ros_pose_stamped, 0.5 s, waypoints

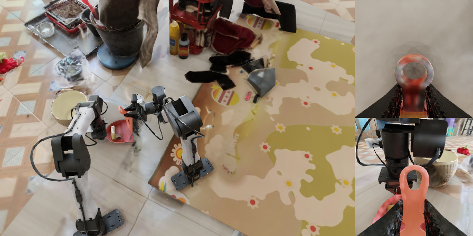R 379 -90 143, 38 92 -13, 92 -39 -2, 28. L 392 70 24, -1 13 -99, 97 -23 -3, 31. Camera -185 -43 1027, 42 -24 -88, -50 -87 0
right_pose: {position: {x: 0.3790, y: -0.0902, z: 0.1433}, orientation: {x: -0.628, y: -0.412, z: -0.546, w: 0.371}}
right_gripper: {position: 0.0282}
left_pose: {position: {x: 0.3919, y: 0.0697, z: 0.0244}, orientation: {x: -0.784, y: -0.618, z: -0.037, w: 0.051}}
left_gripper: {position: 0.0305}

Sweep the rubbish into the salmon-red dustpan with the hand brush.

right_pose: {position: {x: 0.3784, y: -0.0883, z: 0.1458}, orientation: {x: -0.625, y: -0.415, z: -0.547, w: 0.371}}
right_gripper: {position: 0.0000}
left_pose: {position: {x: 0.3973, y: 0.0706, z: 0.0254}, orientation: {x: -0.777, y: -0.626, z: -0.048, w: 0.047}}
left_gripper: {position: 0.0000}
